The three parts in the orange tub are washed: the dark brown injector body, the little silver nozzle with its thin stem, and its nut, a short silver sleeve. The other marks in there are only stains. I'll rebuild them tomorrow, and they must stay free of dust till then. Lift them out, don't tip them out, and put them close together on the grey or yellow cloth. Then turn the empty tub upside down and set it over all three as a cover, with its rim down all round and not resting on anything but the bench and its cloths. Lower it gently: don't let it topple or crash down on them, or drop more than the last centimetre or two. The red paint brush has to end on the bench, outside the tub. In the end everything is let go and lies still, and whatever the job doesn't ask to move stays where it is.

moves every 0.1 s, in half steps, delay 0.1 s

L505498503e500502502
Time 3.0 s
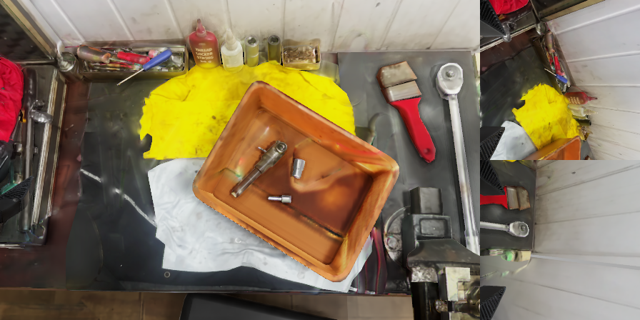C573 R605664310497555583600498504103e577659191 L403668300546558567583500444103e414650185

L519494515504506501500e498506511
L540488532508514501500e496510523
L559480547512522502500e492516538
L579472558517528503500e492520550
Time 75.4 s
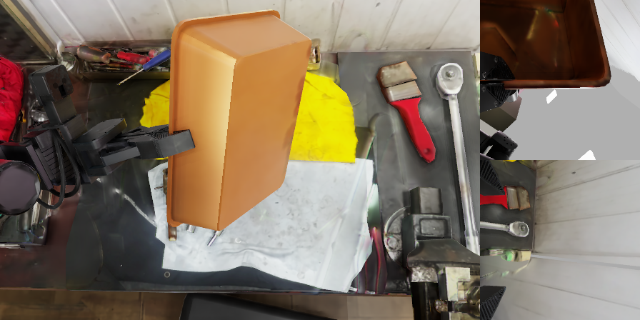C573 R605664310497555583600498504103e577659191 L475641297592460496468433433003e376606253

L482512499462496490497
L484520499462498492497
L486524498462498492497
L491516495477500494497
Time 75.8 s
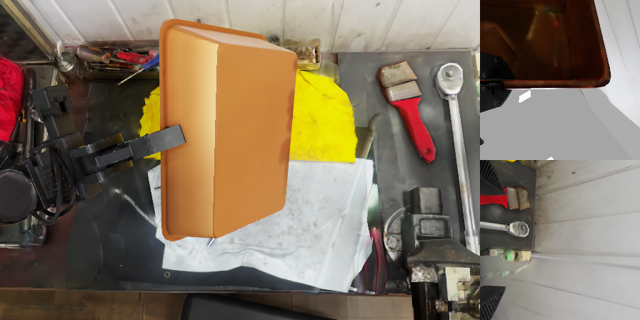C573 R605664310497555583600498504103e577659191 L472643299589456512467419452003e375606252

L493518493481502495497
L492522499475500494497
L493524497475500496497
L495524497475502496497
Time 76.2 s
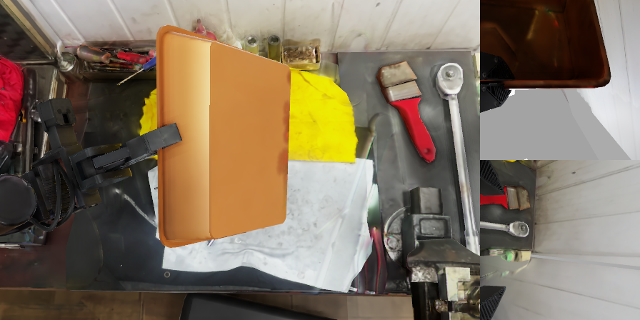C573 R605664310497555583600498504103e577659191 L470647301587456521465413465003e375607252

L494528499473500496497
L496528499475500498497
L497528496479502497497
L499526496481502497497
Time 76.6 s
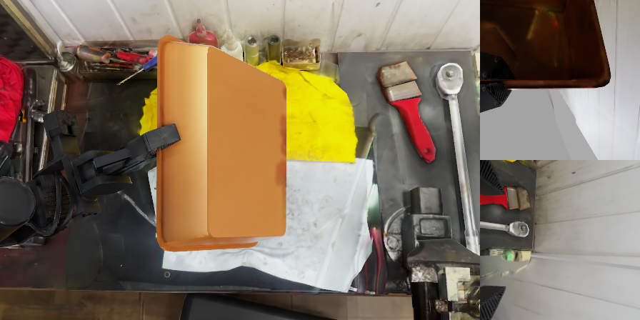C573 R605664310497555583600498504103e577659191 L469652303586459529464409479003e375607252

L499526496484502499497
L499524494486502498497
L499522494488500498497
L501520494489502498497
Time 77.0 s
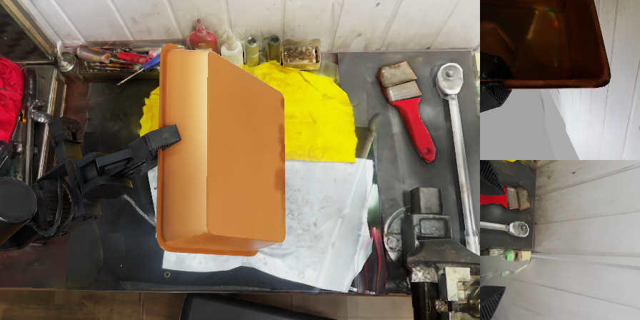C573 R605664310497555583600498504103e577659191 L468656304586462534464408488003e376609252

L503512491493502497497
L501510492493502497497
L501512492493502497497
L501514492494502499497
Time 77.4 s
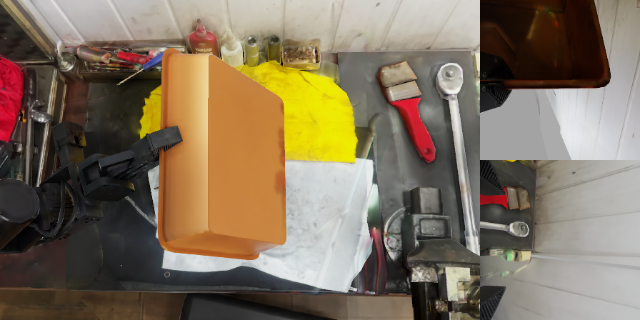C573 R605664310497555583600498504103e577659191 L468659304586463536464407492003e377610253

L501512492494502499497
L500512490493502497497
L500512490493502497497
L502510489
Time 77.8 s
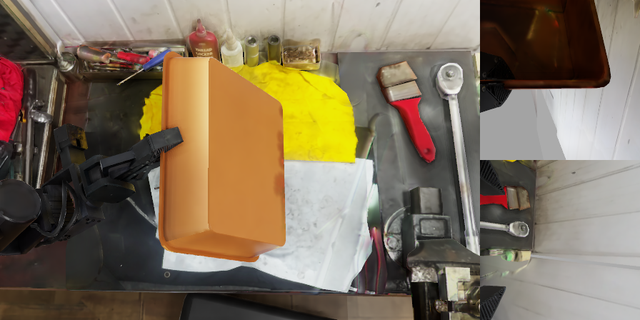C573 R605664310497555583600498504103e577659191 L468661305586465538464407495003e377611253

L500508490
L500508490
L500510490
L500508490
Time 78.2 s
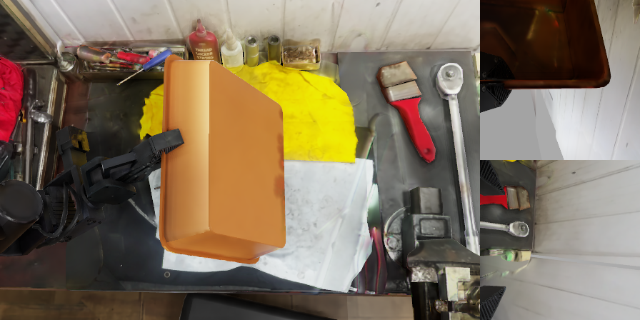C573 R605664310497555583600498504103e577659191 L468663305586465538464407496003e378612254

L500508490
L500508490
L502508489
L500508490
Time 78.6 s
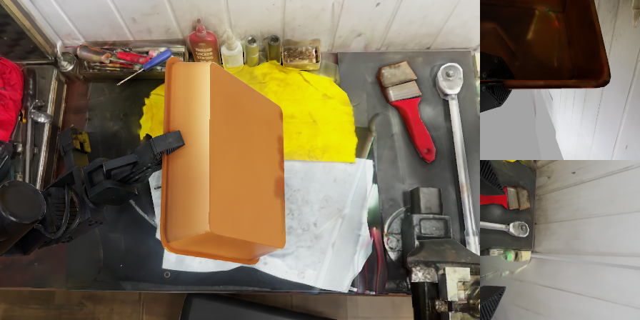C573 R605664310497555583600498504103e577659191 L468665305586465538464407496003e379613254

L500508490
L500506490
L500502490
L501500492
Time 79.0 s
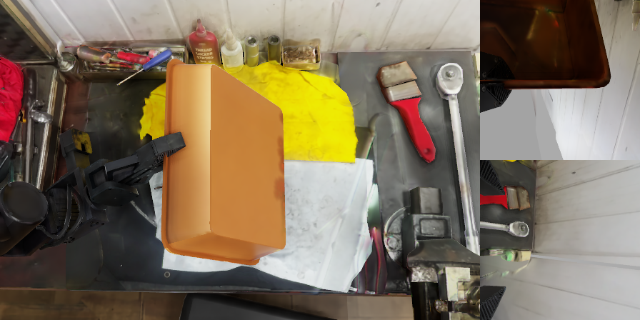C573 R605664310497555583600498504103e577659191 L468666305586465538464407496003e379614255

L501500492
L501500492
L499500494
hold
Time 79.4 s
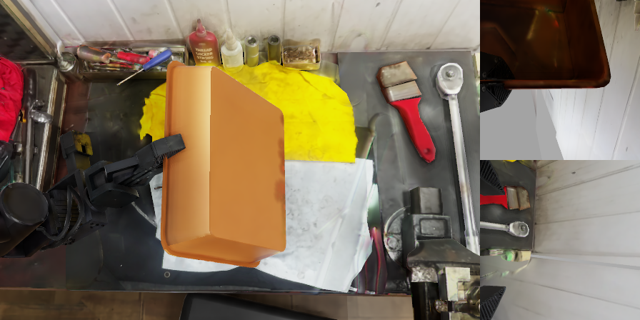C573 R605664310497555583600498504103e577659191 L468666304586464537463407497003e379614255

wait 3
L500502500
L500506500
L500508500
L502510500
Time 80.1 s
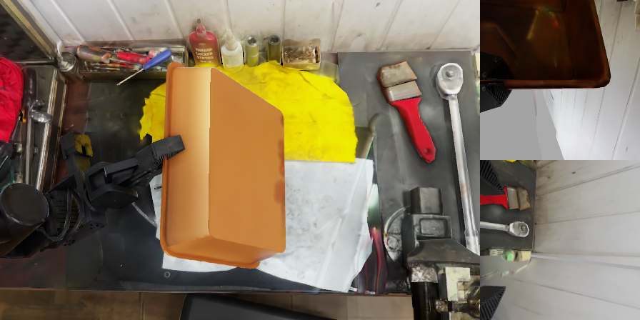C573 R605664310497555583600498504103e577659191 L468666304586464537462407497003e380614255

L502510500
L502512500
L500514500
L500516500
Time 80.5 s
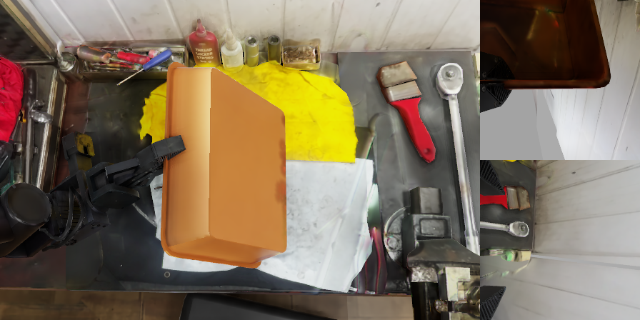C573 R605664310497555583600498504103e577659191 L468667304585463537461408496003e380615256

L500518500
L500500500500500500497
L500500500
hold
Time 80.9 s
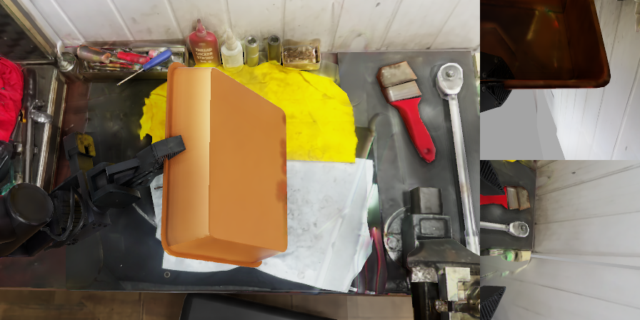C573 R605664310497555583600498504103e577659191 L468667304585462537461408496003e381616256

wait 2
L492502501500500500514
L484502503498500500511
L476500504498500502523
L474500504500498502517
L476500504500498502525
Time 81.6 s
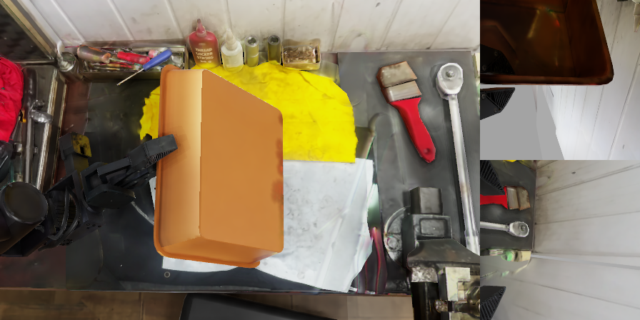C573 R605664310497555583600498504103e577659191 L465667304585462537460408497020e380615255

L478500504500498502518
L476512504500498512518
L476522504500498522511
L480520501499498520506
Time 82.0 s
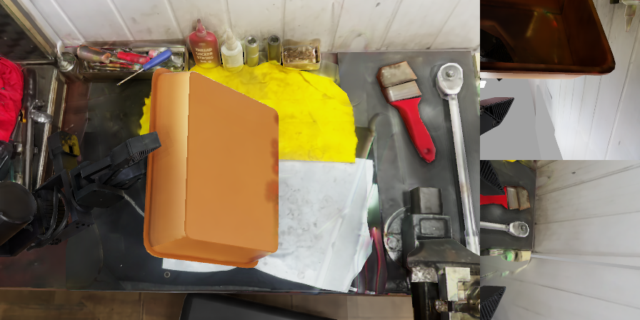C573 R605664310497555583600498504103e577659191 L461668304586467538465406497044e378612254

L482514503500498522521
L485516507499498529520
L488514510501498530536
L494512513501498530527
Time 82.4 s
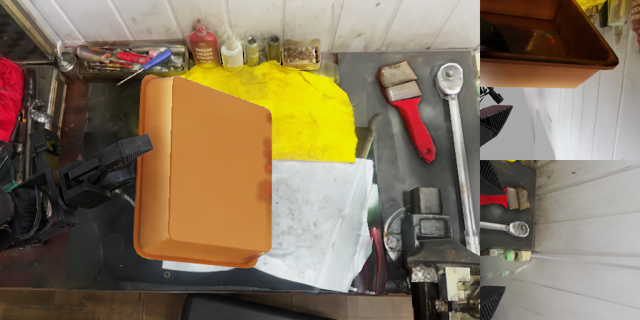C573 R605664310497555583600498504103e577659191 L459672304591483538483402499066e374607250

L498514514501498528531
L500518514502498526520
L502516512501498520512
L497516509501498516505
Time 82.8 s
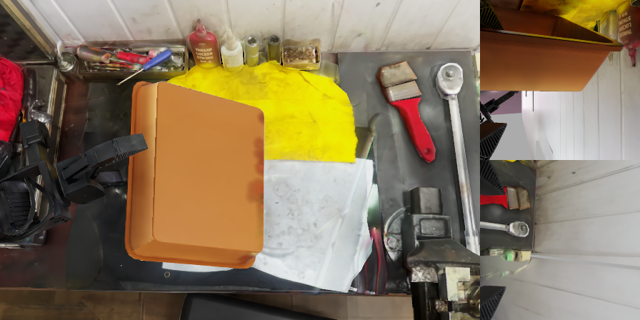C573 R605664310497555583600498504103e577659191 L459676306592501539502400499099e372602246

L493522507501498516500
L493528505501498518500
L495524505500498514500
L495522505500500514500
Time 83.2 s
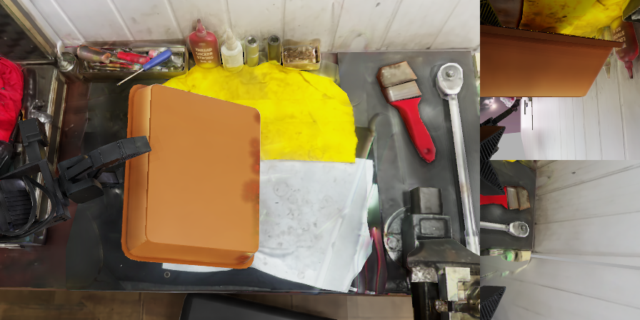C573 R605664310497555583600498504103e577659191 L459681306591512540513401499103e371600245

L494528503501500516500
L493528505501498516500
L495526505500498514500
L494528503500498514500
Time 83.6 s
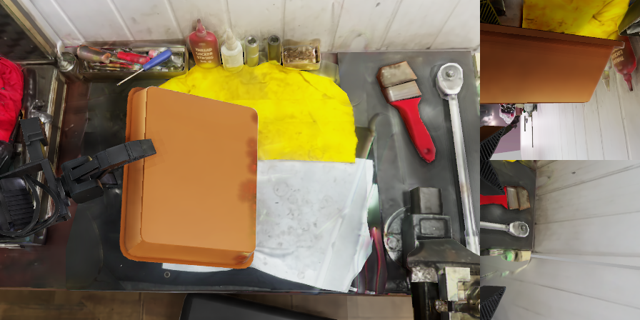C573 R605664310497555583600498504103e577659191 L458687307589522540524403500103e371600245

L494532501499500516500
L496532499499500516500
L496528501500500514500
L498518502500498510500
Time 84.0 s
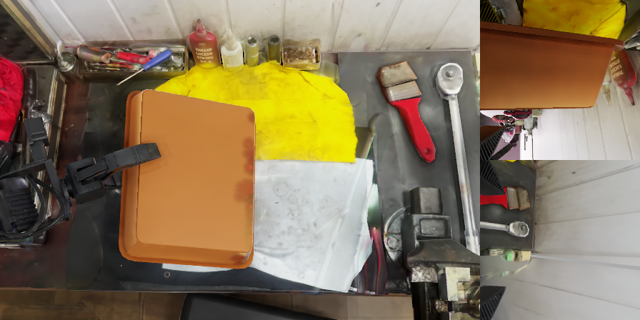C573 R605664310497555583600498504103e577659191 L457692307586531540534406500103e371600245

L498518500499498508500
L498520500500500510500
L496524501500500512500
L498520500500500510500
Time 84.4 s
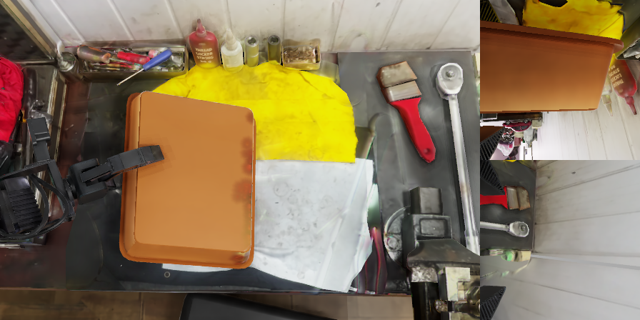C573 R605664310497555583600498504103e577659191 L456696307584537540540408500103e371600245

L500518500499500508500
L500516500499500506500
L500516500499500506500
L500512500
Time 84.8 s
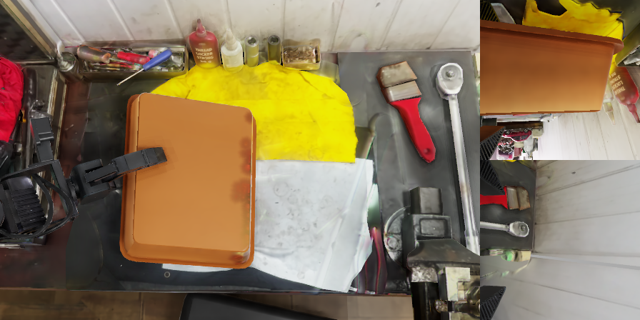C573 R605664310497555583600498504103e577659191 L456699307582542540545411501103e371601245

L500510500501500504500
L500512500
L500514500499498504500
L498514500
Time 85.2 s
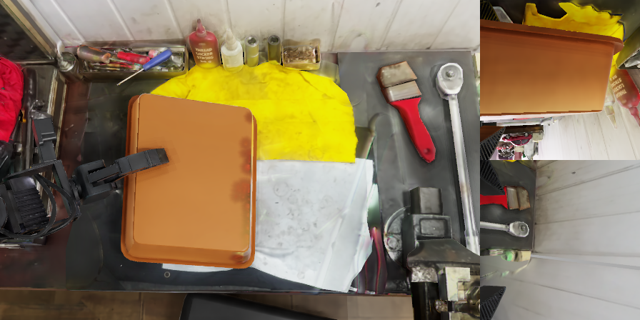C573 R605664310497555583600498504103e577659191 L456701307581544540547412501103e372601246

L498512500501500504500
L498512498
L496514501
L496514501499500504500
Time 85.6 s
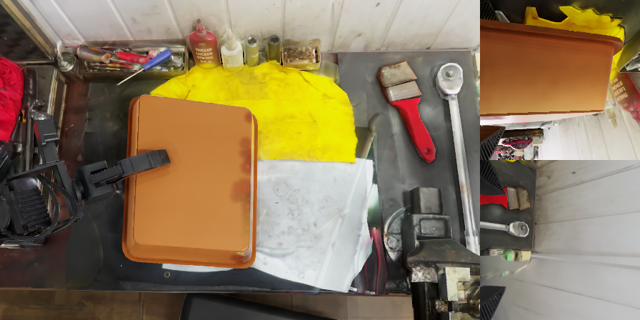C573 R605664310497555583600498504103e577659191 L456703307580545540549413501103e372602246

L496514501
L496512501499500504500
L498512500
L498512500501498504500
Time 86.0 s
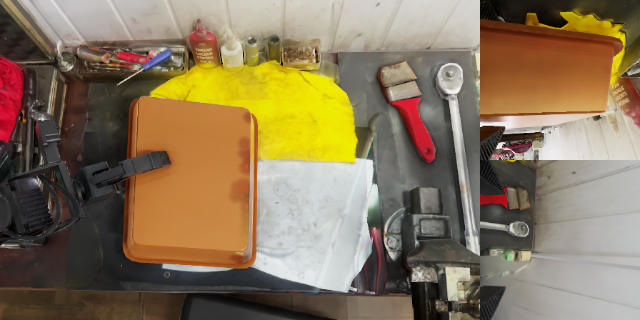C573 R605664310497555583600498504103e577659191 L456704307579547539550414501103e372602247

L498510500
L500508498
L500506498
L498504500
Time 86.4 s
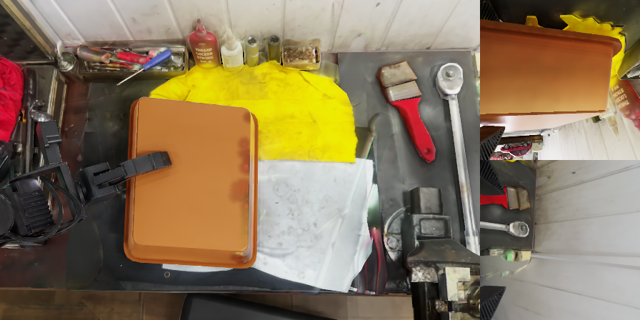C573 R605664310497555583600498504103e577659191 L456705307578547540551414501103e372603247

L498504500
L498504500
L498504500
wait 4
L486500500
L476502500
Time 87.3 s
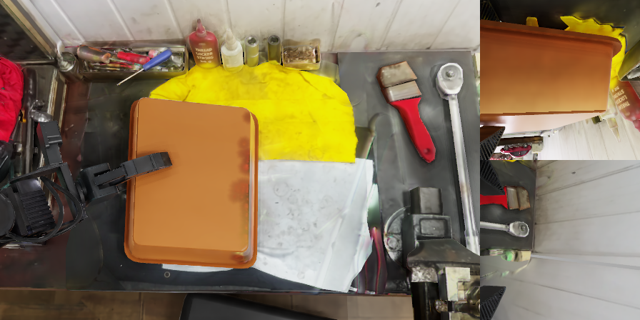C573 R605664310497555583600498504103e577659191 L456706307578548540552414501103e372603247

L468502501
L468500501
L468500501
L468502503
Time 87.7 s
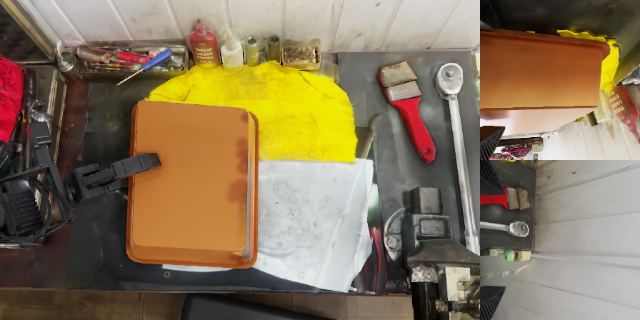C573 R605664310497555583600498504103e577659191 L450707307578548540552414501103e372602246

L468502503
L468502501
L468498501
L465498500
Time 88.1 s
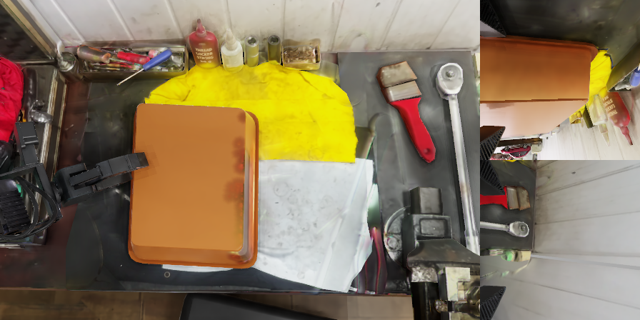C573 R605664310497555583600498504103e577659191 L445707307578547540551414501103e371601245

L466496502
L476498504
L478482504
L474466502
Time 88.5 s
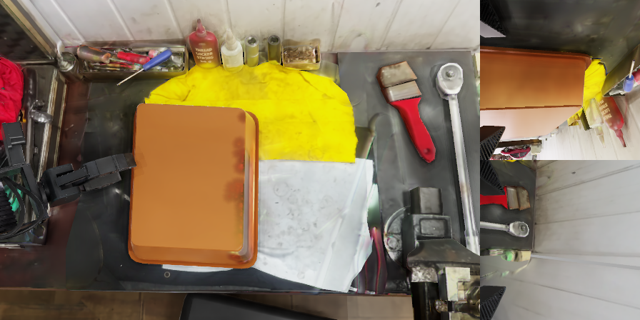C573 R605664310497555583600498504103e577659191 L439707307578548540552414502103e371599243

L473438507
L477420508
L479420510
L483426509
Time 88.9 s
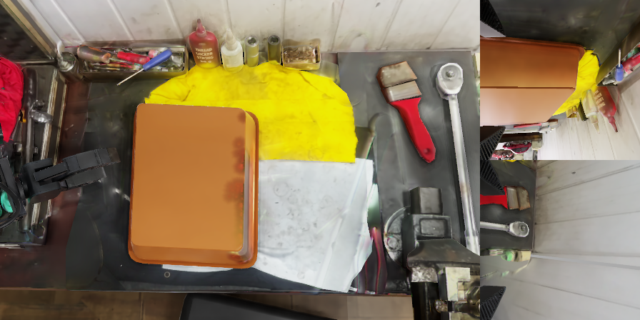C573 R605664310497555583600498504103e577659191 L435695307578548539552414502103e368593237

L493454505
L497480507
L500496502
L500496502
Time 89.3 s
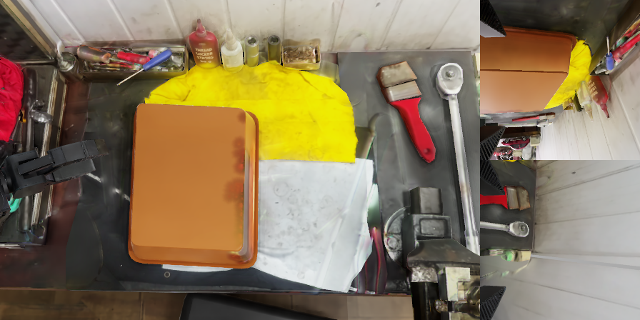C573 R605664310497555583600498504103e577659191 L433688307578548540552414501103e367589233

L500496502
L500496502
hold
hold
